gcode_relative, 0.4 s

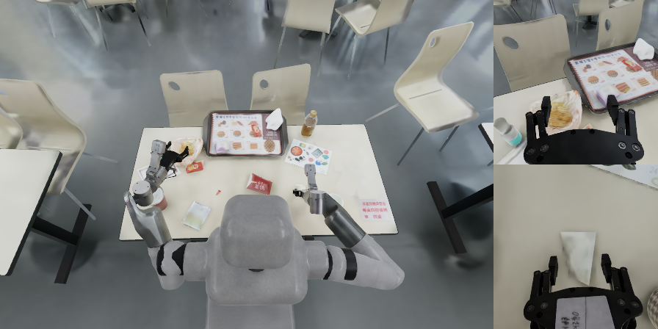R 368 -231 36, 53 2 -85, 4 -100 0, 55. L 462 316 243, 92 -28 -26, -28 -96 1, 70. Camera -111 24 1198, 46 1 -89, 2 -100 1

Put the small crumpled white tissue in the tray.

T1 G91 G1 X5.6 Y0.0 Z-10.8 A0.0 B2.2 C0.0 S55.9
